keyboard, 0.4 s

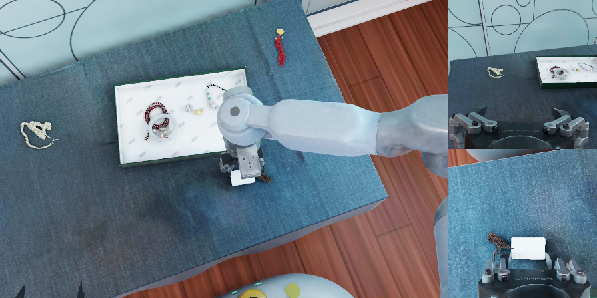R 43 1166 277, 2 99 -10, -98 0 -18, 55. L -316 948 14, -8 59 81, 100 2 8, 104. Camera 1187, 0 96 28, 100 0 0

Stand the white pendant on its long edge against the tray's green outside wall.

R> a1 r9 x7
